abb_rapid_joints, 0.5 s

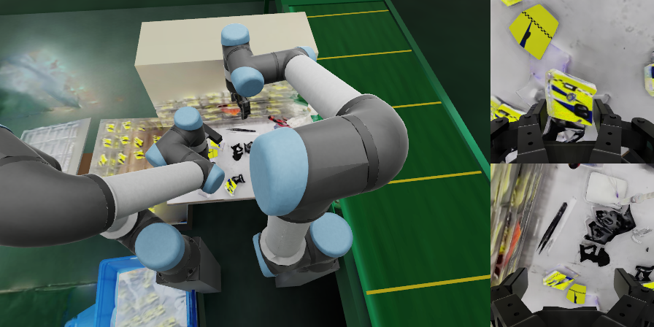R joints -170 -85 107 -112 -90 80, 470 -6 202, 0 0 -100, -94 -35 0, 85. L joints -219 -97 146 -138 -90 5, 323 144 55, 0 0 -100, -69 -72 0, 45. Camera -157 4 924, 48 -2 -88, -7 -100 -1
T_ROB_R: MoveAbsJ [-169.8,-84.5,106.7,-112.1,-90.1,80.2], vmax, fine, tool0;
T_ROB_R: g_MoveTo 84.9;
T_ROB_L: MoveAbsJ [-219.1,-97.4,145.6,-137.9,-89.9,5.3], vmax, fine, tool0;
T_ROB_L: g_MoveTo 44.5;

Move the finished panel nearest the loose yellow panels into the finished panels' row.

T_ROB_L: MoveAbsJ [-226.0,-99.9,154.8,-144.7,-90.1,-20.0], vmax, fine, tool0;
T_ROB_L: g_MoveTo 34.6;
